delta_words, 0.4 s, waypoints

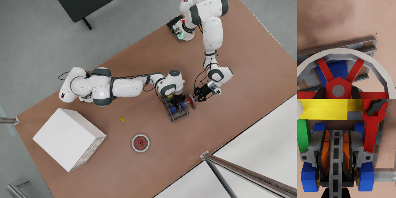R 226 1308 194, 20 87 -44, 92 -1 40, 13. L 353 1344 242, -58 67 -46, 38 -28 -88, 31. Camera 1466, -1 98 18, 100 1 0

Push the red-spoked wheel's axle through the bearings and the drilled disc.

R close 13 L left 20 down 2 near 12 tipaway 1 tipleft 1 close 30
